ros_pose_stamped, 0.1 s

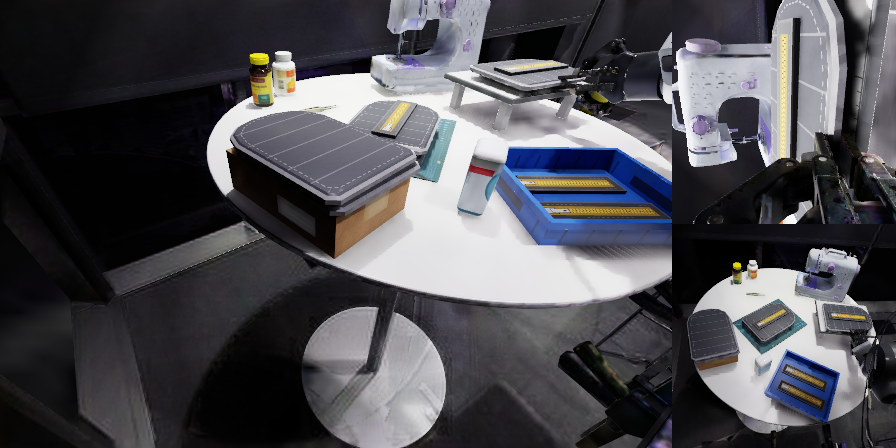R 617 -263 100, 94 -10 -31, -31 3 -95, 14. Camera 289 508 273, 64 -44 -63, -54 -84 4
pose: {position: {x: 0.6170, y: -0.2628, z: 0.1004}, orientation: {x: -0.543, y: 0.601, z: -0.436, w: 0.392}}
gripper: {position: 0.0137}

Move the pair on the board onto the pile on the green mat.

pose: {position: {x: 0.6150, y: -0.2616, z: 0.1212}, orientation: {x: -0.545, y: 0.604, z: -0.432, w: 0.390}}
gripper: {position: 0.0003}
